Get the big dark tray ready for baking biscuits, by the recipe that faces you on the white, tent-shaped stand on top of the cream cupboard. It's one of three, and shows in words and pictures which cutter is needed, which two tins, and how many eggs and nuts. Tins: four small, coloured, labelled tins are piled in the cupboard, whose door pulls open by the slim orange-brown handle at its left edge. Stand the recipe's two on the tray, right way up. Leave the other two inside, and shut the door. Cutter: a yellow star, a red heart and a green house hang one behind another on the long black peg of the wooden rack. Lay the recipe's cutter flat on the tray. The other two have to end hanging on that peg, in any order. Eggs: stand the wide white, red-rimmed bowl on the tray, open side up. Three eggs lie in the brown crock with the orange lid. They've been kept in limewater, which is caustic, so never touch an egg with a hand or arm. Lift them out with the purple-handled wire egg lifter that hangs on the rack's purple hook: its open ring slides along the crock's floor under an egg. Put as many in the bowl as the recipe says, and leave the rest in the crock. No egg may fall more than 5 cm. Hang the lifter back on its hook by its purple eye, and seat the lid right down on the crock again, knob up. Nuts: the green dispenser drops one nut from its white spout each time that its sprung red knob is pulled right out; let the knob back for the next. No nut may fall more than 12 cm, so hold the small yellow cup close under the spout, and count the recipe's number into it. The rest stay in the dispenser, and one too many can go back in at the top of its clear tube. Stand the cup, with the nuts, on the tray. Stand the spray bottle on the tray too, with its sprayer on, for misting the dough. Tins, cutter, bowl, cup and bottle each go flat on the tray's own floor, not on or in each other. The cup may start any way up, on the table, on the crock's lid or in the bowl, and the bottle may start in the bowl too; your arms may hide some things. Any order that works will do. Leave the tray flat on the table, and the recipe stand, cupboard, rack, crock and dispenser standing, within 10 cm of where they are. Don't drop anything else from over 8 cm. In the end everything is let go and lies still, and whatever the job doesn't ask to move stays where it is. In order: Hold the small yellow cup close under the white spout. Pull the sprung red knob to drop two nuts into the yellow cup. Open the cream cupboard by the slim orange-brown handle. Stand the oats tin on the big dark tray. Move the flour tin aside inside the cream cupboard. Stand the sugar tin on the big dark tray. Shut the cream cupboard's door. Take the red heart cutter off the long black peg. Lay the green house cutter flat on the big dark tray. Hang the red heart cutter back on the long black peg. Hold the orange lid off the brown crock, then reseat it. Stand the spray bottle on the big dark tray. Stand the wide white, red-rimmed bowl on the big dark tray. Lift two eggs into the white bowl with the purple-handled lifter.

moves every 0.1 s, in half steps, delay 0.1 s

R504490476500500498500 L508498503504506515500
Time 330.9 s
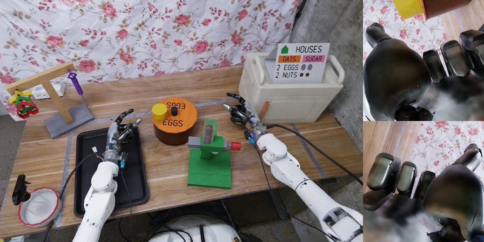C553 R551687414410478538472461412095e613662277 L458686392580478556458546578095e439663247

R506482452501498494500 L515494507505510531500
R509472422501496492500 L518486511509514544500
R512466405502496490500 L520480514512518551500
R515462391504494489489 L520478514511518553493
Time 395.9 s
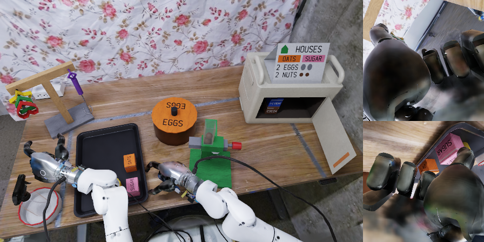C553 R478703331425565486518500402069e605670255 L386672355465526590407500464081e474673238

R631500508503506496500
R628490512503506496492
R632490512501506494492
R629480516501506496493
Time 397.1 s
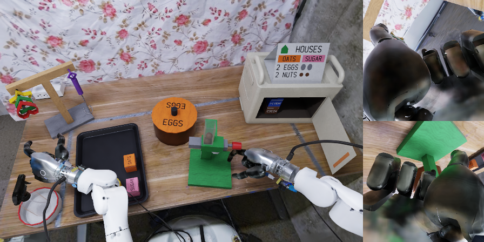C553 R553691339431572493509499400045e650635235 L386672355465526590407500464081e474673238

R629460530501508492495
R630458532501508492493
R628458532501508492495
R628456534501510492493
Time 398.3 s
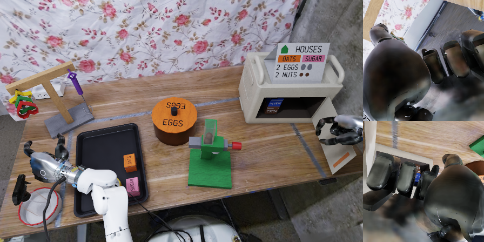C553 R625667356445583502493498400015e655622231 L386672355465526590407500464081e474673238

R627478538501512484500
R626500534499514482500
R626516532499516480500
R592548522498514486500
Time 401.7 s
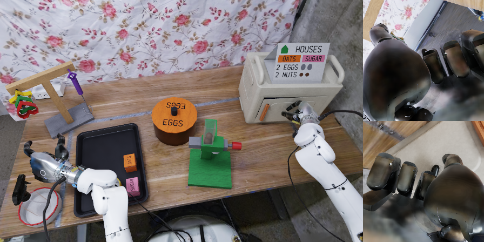C553 R612688403464568564413501450015e625660265 L386672355465526590407500464082e474673238

R495502517
R497502506
hold
hold
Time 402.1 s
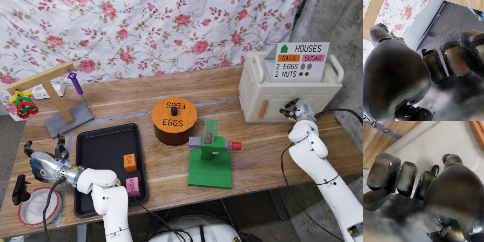C553 R612688406466567566412501453015e622661268 L386672355465526590407500464082e474673239

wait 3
R499490480 L487482518509490506500
R499476459 L471466538520478512500
R499470457 L464454557526474513500
R502472462 L463450563527474511500
R504484478 L468454555523478510500e510454621
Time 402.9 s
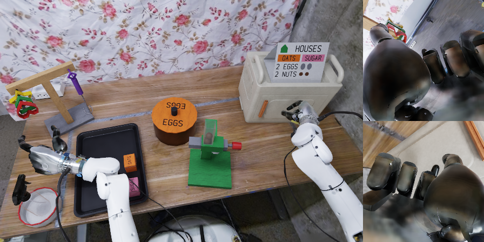C553 R611684399465567565412500453015e623661265 L380666361450511586414498450082e474670252

R503494492 L474460548519482507500e534442619
L489484531513490498500
L501500518507498493500
L503498505
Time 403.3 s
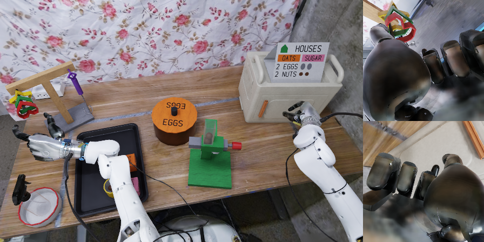C553 R611683398465567565412500453015e624661263 L375660368441500581419499441082e477662270

hold
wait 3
L484498522
L469500541
L463494549
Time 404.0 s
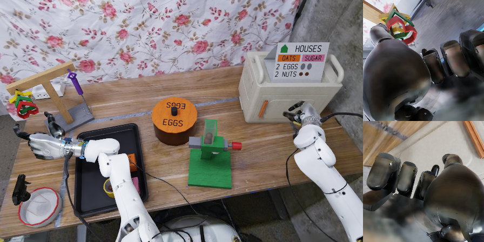C553 R612682398466567566412500453015e625661263 L374661370441500581419500441082e476660273

L466490547
L479490529502500500460
L490492512502500498460
L497496504500500500460
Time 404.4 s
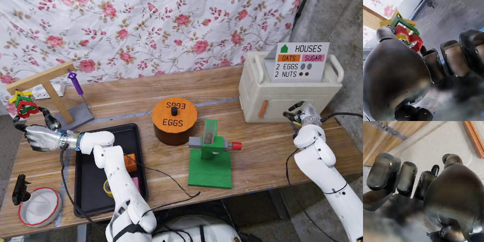C553 R612682398466567566412500453015e625661263 L369660377441500581419500441059e472654282

L498498502500500500460
L498498500500500500460
L498498500500500500460
hold
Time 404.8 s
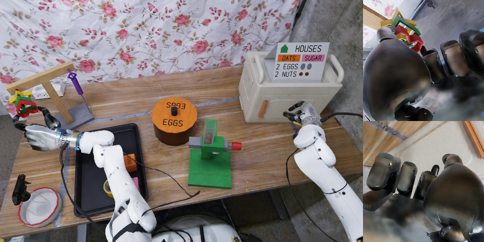C553 R612682398466567566412500453015e625661263 L369660377441500581419500441059e472654282

hold
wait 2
L506486491
L513468484
L533472461
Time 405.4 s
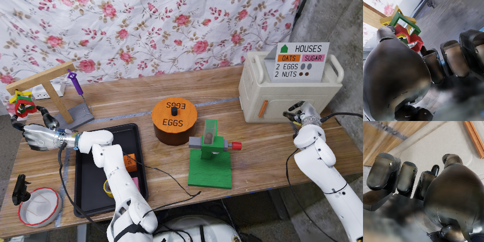C553 R612682398466567566412500453015e625661263 L369658376441500581419500441059e474655281

L548486443
L539512440488504498490
L527528448479508494490e530542422
L503544456465512492490e498546418
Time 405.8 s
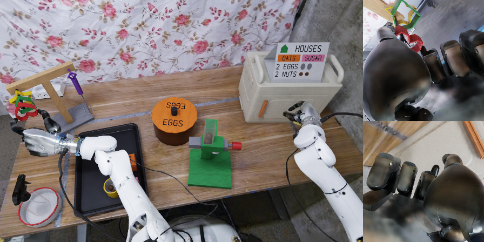C553 R612682398466567566412500453015e625661263 L375655367443504582418499443059e483660272

L487552467454520496490
L473556469450520496490
L472558475448520493490
L474554483452520494490e418524445
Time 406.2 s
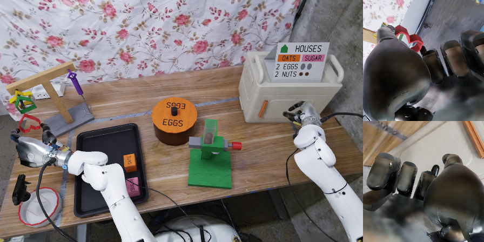C553 R612682398466567566412500453015e625661263 L373666362456535583410488458059e479667258

L476552488454518494490e404518453
L474550496452518498490
L475548502454518496490
L478550508456518495490
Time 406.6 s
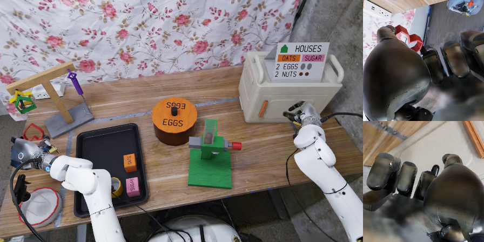C553 R612682398466567566412500453015e625661263 L369679361471564571404483476059e464670252

L478548512456518495490
L479546517456518495490
L477546516456516495490
L477546514454516494490
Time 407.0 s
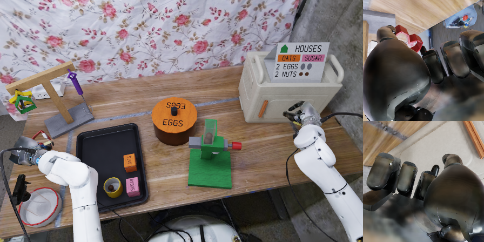C553 R612682398466567566412500453015e625661263 L367692363485585550401486494059e448666253

L480544513453516492490
L478540508451516492490
L477536502449516491490
L478534500460512495490
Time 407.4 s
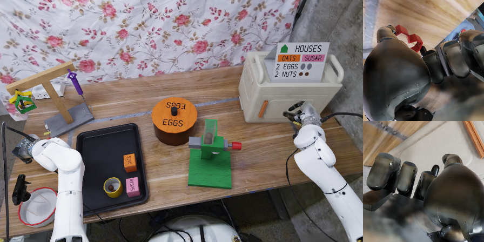C553 R612682398466567566412500453015e625661263 L366705364497598518401495510058e437657261

L478534500470508497490
L489540502484504497490
L495540505
L501532504
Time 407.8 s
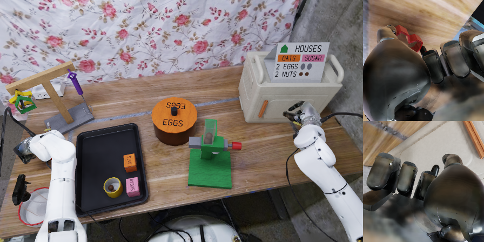C553 R612682398466567566412500453015e625661263 L362713363500600500401500515058e433651269

L506526501
L502510502500502500531
L504508499498502498531
L504508499498500498523
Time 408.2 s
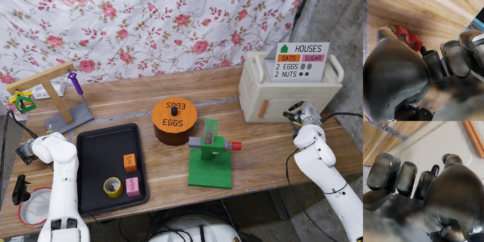C553 R612682398466567566412500453015e625661263 L362716364500600500401500515070e434651270

L502504498
hold
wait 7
L500472500
L500442500
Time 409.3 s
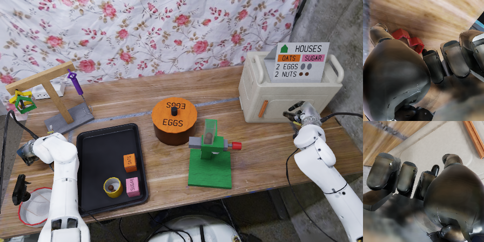C553 R612682398466567566412500453015e625661263 L363717364501600500401501515083e434651269

L496424501513496506500
L498424498525492508500
L511440494537486508500
L516450491547480512500
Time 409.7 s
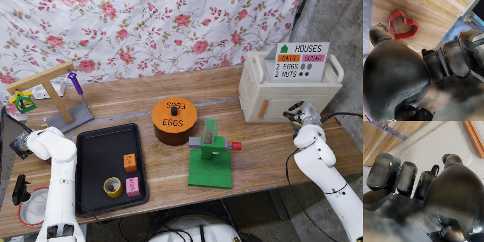C553 R612682398466567566412500453015e625661263 L363701365496599513401495510083e434653265

L526464490549480510500
L534474492549482508500
L530474491545482508500
L528478491542482505500
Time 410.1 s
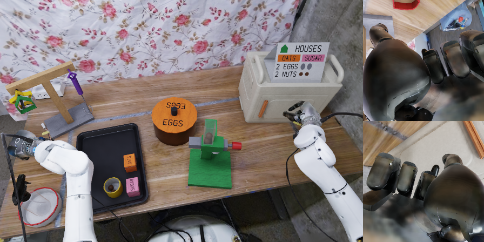C553 R612682398466567566412500453015e625661263 L366688365482587546402484493083e445663257

L525478494540484505496
L523476496540486505500
L523476498540486505500
L521476495540484505500
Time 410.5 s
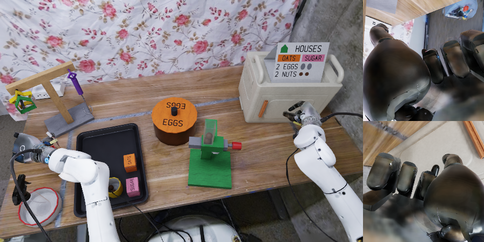C553 R612682398466567566412500453015e625661263 L369680365471568567405482476082e460668255

L521476497538484504500
L521474497537486506500
L518474499539486507500
L518472501539484507500
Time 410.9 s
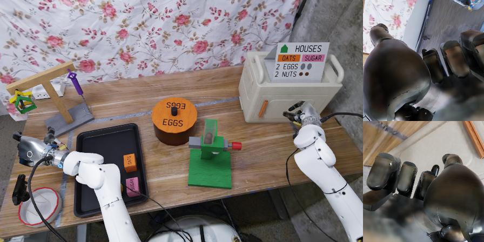C553 R612682398466567566412500453015e625661263 L372672364459544580409485461081e473668257

L518470501539484507500e515492517
L517464505541484507500e505492521
L513464504535486510500
L511466506533488508500
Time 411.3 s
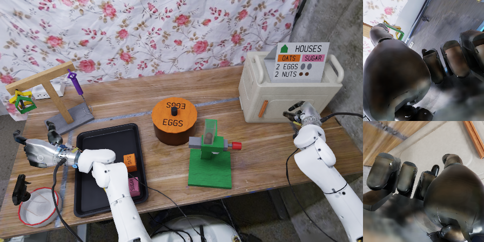C553 R612682398466567566412500453015e625661263 L376665364447517583415493447081e477667261

L494476525528490505500
L478482545522492504500
L469484552512496502500
L470494548505498497500
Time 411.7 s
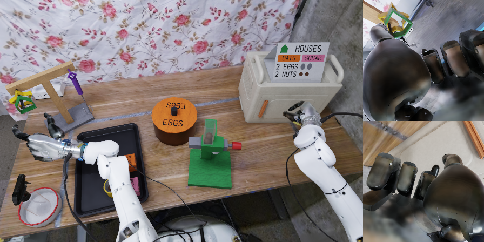C553 R612682398466567566412500453015e625661263 L374661369441501581419498441081e476662271

L481494527
L490494509
L496498501
hold
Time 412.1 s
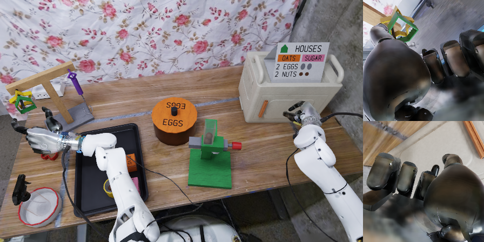C553 R612682398466567566412500453015e625661263 L371660374441501581419500441081e474657278

L496500497
L496498497
L496500497
hold
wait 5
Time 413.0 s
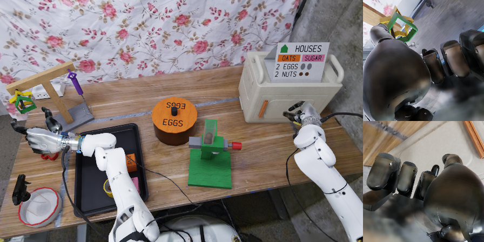C553 R612682398466567566412500453015e625661263 L371660374441501581419500441081e473657279

hold
L487500516
L476500534
L473496538
L478492535
L483494530
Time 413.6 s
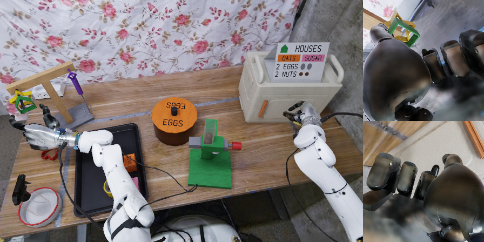C553 R612682398466567566412500453015e625661263 L367660379441501581419498441081e470651285

L483498528
L491498517505500497460
L497498508505500497460
L503500505502500498460
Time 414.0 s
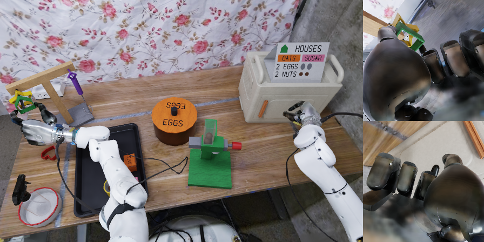C553 R612682398466567566412500453015e625661263 L364660382441500581419499441052e467645291

L504502503500500500460
L504500503500500500460
L502500502500500498460
hold
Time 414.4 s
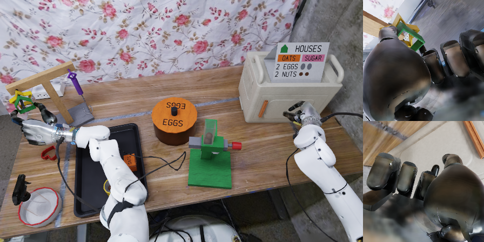C553 R612682398466567566412500453015e625661263 L364660383441500581419500441050e467644292

hold
hold
hold
L507492493
L513482486
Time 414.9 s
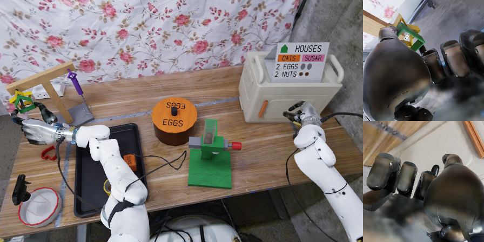C553 R612682398466567566412500453015e625661263 L364659383441500581419500441050e468644292

L518486481
L520496479
L520500479
L520500479
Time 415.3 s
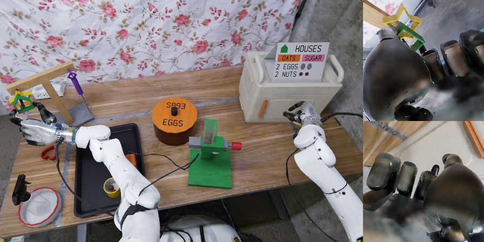C553 R612682398466567566412500453015e625661263 L366656379441500581419501441050e476646290

L530498465e540536456
L541494448e541562426
L547494437495504505490
L544500430491506507490
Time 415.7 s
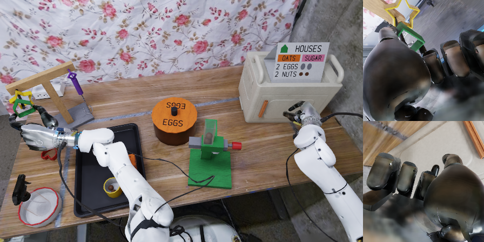C553 R612682398466567566412500453015e625661263 L372653372441499581419502441050e483653281

L495494424478514510490
L451484429467526517490
L429476419464526522490e421572371
L434478424459526524490e396564362
